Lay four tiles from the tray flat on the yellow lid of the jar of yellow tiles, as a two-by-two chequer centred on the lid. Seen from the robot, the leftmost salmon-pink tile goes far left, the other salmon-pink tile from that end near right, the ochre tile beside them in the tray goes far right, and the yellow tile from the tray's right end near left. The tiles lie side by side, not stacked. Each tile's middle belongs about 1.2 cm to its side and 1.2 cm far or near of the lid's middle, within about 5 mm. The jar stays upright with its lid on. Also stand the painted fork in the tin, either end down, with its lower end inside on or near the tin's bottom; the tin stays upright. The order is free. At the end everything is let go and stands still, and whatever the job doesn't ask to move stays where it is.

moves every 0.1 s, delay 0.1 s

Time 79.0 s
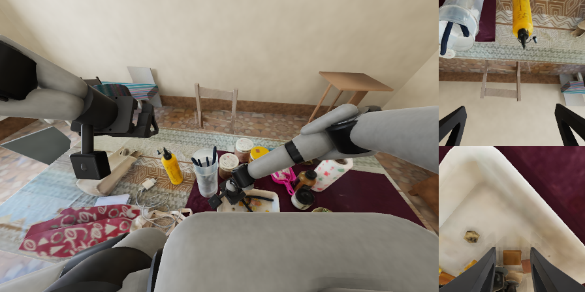C546 R516662319499600500442500582034e572547307 L454556317506584555400503506090e413556237

R500505499
R501503500
hold
hold
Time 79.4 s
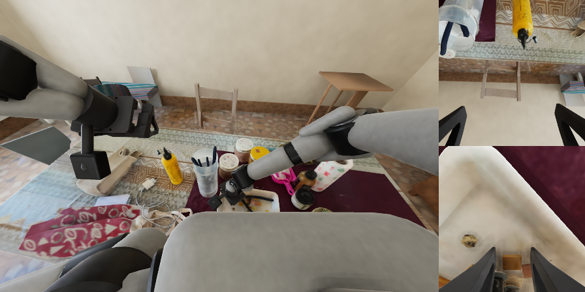C546 R516663319499600500442500582034e571548307 L454556317506584555400503506090e413556237

hold
R502501501
R503501502
R503501502500500500495
R503501501500500499495
R503501502500500499495
R503501502500500499492
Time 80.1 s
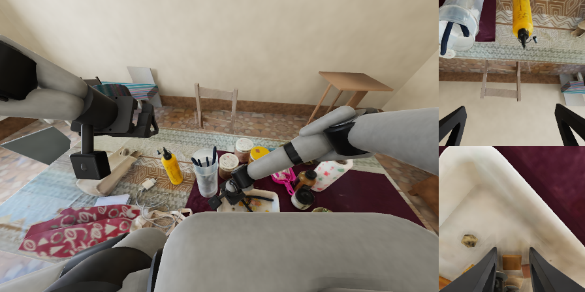C546 R515663319499600500442500581031e571548307 L454556317506584555400503506090e413556237

R503501502501500500492
R503501502501500500492
R503501502501500500492
R502501501501500500492
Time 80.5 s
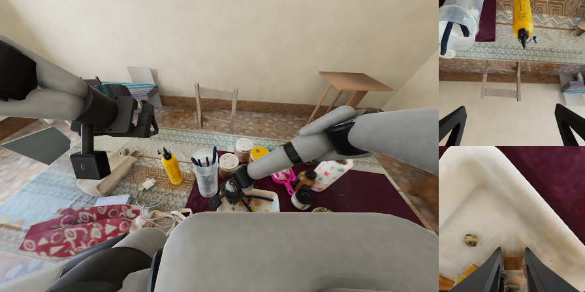C546 R515663319499600500442500581022e571548307 L454556317506584555400503506090e413556237

R502501502501500500493
R502501501501500500495
R502501501
R502501501
